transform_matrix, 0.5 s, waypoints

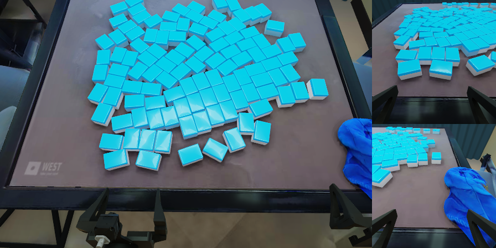R 442 -231 69, 92 -1 -38, -1 -100 1, 99. L 438 220 62, 92 -1 -38, -2 -100 -2, 99. Camera 418 111 485, 37 0 -93, -1 -100 -1
right matrix: 0.380 -0.008 0.925 0.442 0.002 -1.000 -0.009 -0.231 0.925 0.005 -0.380 0.069; gripper: 0.099
left matrix: 0.383 -0.021 0.924 0.438 -0.025 -1.000 -0.012 0.220 0.923 -0.018 -0.383 0.062; gripper: 0.099

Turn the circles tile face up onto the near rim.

left matrix: 0.446 -0.272 0.852 0.454 -0.196 -0.959 -0.204 0.195 0.873 -0.076 -0.481 0.064; gripper: 0.069
